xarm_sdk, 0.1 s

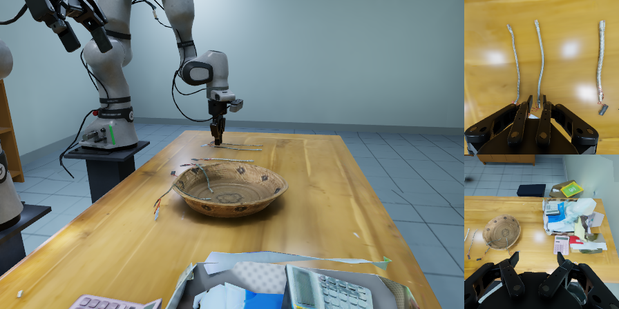R 342 -362 387, 44 -2 -90, 0 -100 2, 89. L 373 418 27, 0 1 -100, -9 -100 -1, 29. Camera 646 -858 391, -16 94 -31, 99 17 0
right.set_servo_cartesian([342.1, -362.2, 386.9, 178.6, -26.1, 0.9])
right.set_gripper_position(850)
left.set_servo_cartesian([373.3, 417.7, 27.4, -179.6, -0.2, -5.3])
left.set_gripper_position(275)

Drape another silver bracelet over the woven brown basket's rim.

left.set_servo_cartesian([376.2, 418.3, 14.1, -179.6, -0.1, -5.9])
left.set_gripper_position(271)
